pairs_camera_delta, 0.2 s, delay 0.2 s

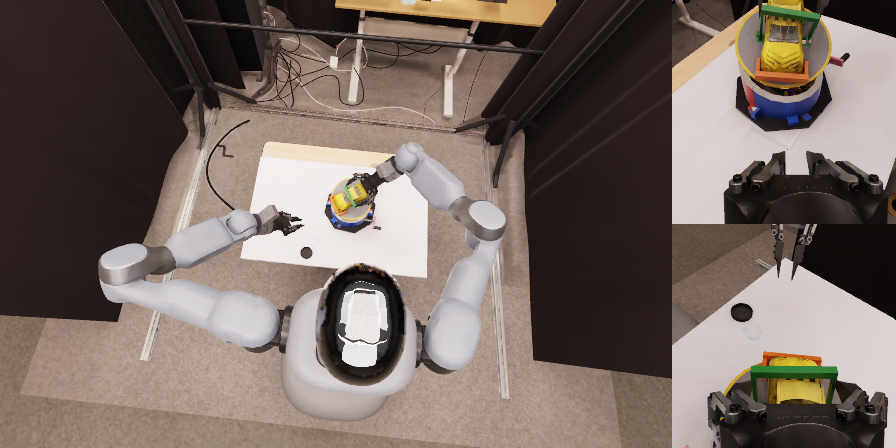R 59 -109 1314, -64 39 66, -44 -89 10, 88. L -135 -5 1305, 56 -2 82, 44 85 -28, 23. Camera 1400, 1 -31 -95

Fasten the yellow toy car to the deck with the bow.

R: position x=+0 y=-3 z=+4 rotation rx=-3.3 ry=+1.7 rz=+0.4 grip=-16 | L: grip=+1
